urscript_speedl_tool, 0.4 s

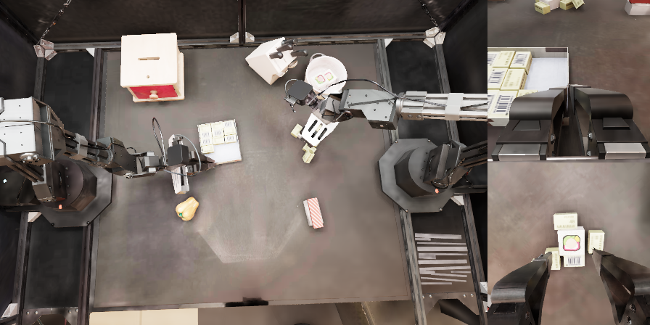R 182 854 283, -17 98 8, 61 4 79, 44. L -88 890 196, 90 43 13, 15 -1 -99, 1. Camera 917, 0 98 22, 100 0 0

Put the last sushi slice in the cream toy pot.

speedl(in_tool([0.015, -0.003, 0.029, -0.03, 0.07, -0.02]), a=5) # right
rq_move(91) # right
speedl(in_tool([0.000, 0.000, 0.000, 0.00, 0.00, 0.00]), a=5) # left
rq_move(255) # left
